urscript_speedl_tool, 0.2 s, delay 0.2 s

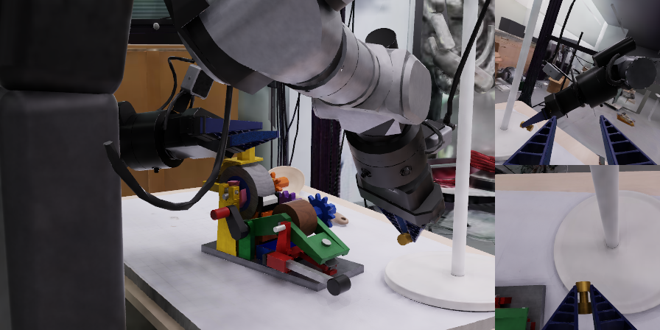R 227 299 960, 34 71 62, 71 24 -66, 15. L 24 158 988, 87 -21 -45, -50 -37 -79, 47. Camera 385, 0 21 98, 100 0 0

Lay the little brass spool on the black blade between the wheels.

speedl(in_tool([-0.002, -0.030, -0.033, 0.16, -0.04, 0.17]), a=5) # right
rq_move(255) # right
speedl(in_tool([0.000, 0.004, 0.001, 0.00, 0.00, 0.00]), a=5) # left
rq_move(136) # left
